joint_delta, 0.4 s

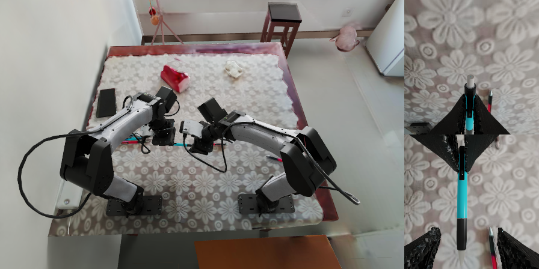R joints 41 81 49 -29 -22 -36, 209 24 95, 9 57 -81, 99 -14 1, 64. L joints -26 83 59 -63 10 -110, 212 109 96, -3 -17 -98, 99 -11 -1, 10. Camera -191 -9 870, 49 0 -87, -1 -100 -1

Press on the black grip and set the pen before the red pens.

R500504499502486504499 L500501500500500500490
